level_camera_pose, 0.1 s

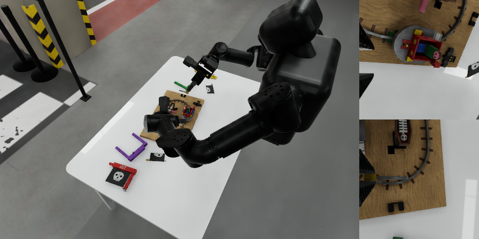R 56 927 991, -42 89 16, 42 3 91, 10. L 20 963 770, 50 68 54, 87 -42 -27, 28. Camera 1082, 0 78 63, 100 0 0
R514732498458589516542503591010 L505741443550568554587458473028

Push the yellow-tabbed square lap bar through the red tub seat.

R519730490456588516540504591000 L505743441553560560584452475029
